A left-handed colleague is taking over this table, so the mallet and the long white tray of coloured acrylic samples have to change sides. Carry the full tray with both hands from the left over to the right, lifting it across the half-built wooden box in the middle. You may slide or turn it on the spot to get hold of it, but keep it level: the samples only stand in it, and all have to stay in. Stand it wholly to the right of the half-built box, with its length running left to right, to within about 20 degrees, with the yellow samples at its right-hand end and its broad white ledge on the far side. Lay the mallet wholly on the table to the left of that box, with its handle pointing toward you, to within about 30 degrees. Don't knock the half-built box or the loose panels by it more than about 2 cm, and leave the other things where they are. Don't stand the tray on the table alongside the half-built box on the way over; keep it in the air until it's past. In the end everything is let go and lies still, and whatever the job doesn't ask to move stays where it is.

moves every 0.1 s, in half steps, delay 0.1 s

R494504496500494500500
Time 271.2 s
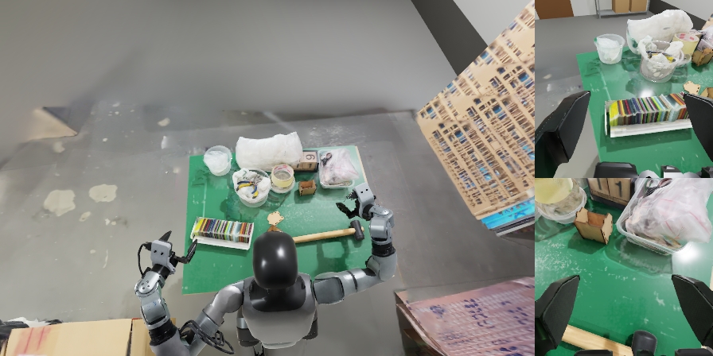C560 R574728366460564566588506547082e593721303 L442711324532525592595496468082e448712246

R487506492501488502500
R469514479503472501492
R454518469505458502492
R443524456506444504491
R437524452508438506495
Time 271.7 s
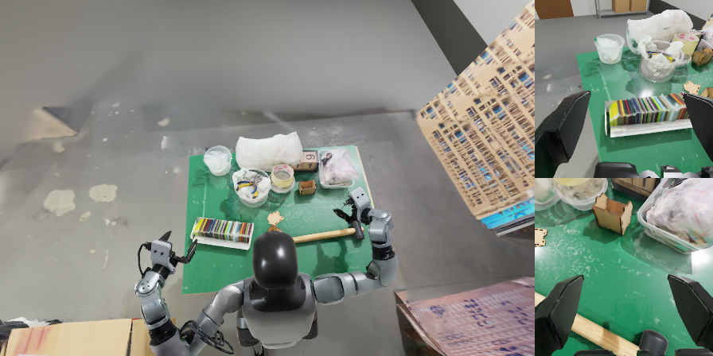C560 R568734360446564554575508565072e594724299 L442711324532525592595496468082e448712246

R437526446508436506493
R438528443510438505495
R442530442510438503494
R439534439508438504500e502506476
R444532441507442502494e504496482
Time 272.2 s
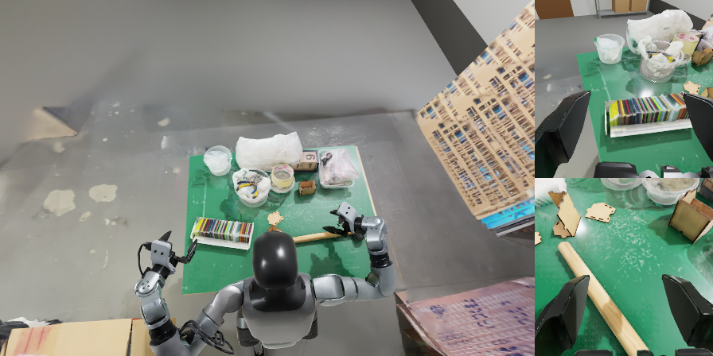C560 R557741348425559529541508591063e594729294 L442711324532525592595496468082e448712246

R443526444504446505495
R455514461504462505493
R469510472501474504495
R485504486501486504500e503488497
R492502494503494501500e503486497
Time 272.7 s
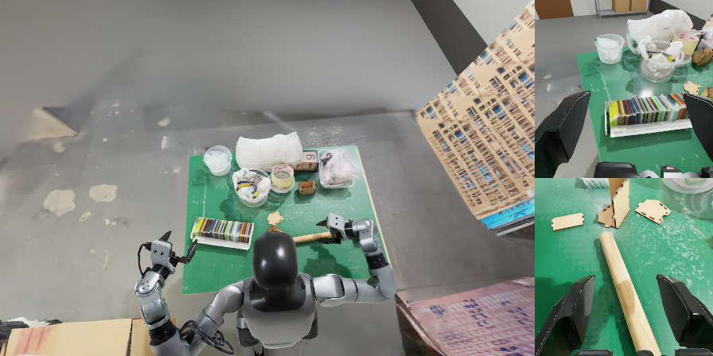C560 R548746339419558506512506599054e594729292 L442711324532525592595496468082e448712246

R495498498
R496496499
R497496499
R497496499
hold
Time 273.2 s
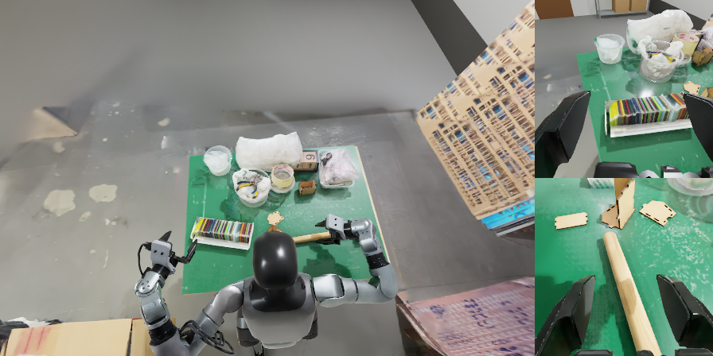C560 R548746338418557505510505599054e594727291 L442711324532525592595496468082e448712246

hold
hold
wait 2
R496512499503490497500
R489522499507480491500
R488532502511474488500
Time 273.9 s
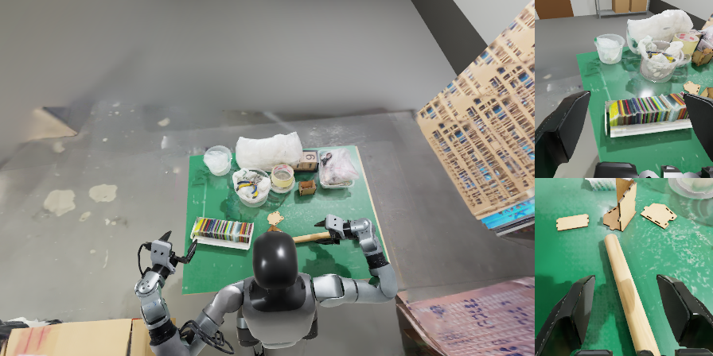C560 R547746338418557504507504600054e594727292 L442711324532525592595496468082e448712246

R489538499511474488500e499490522
R491538499509478490500e500488517
R491536499506482494500
R492526501505486496500
R496524501503492497500
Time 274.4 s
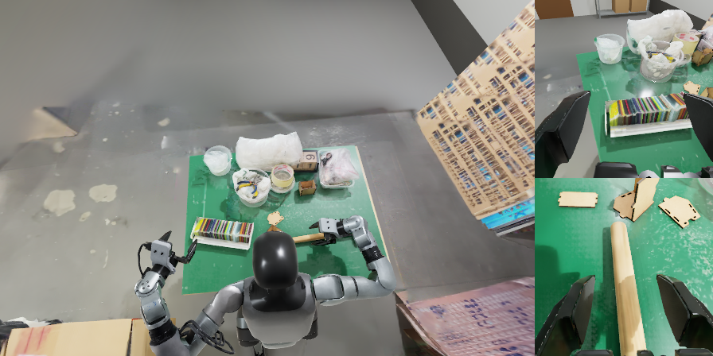C560 R544753338422563494489496599054e594726296 L442711324532525592595496468082e448712246

R497522499503494497500e501492504
R497520499503496497500e501488504
R496518499501496497500
R494514500501496502500
R497510503503496501460
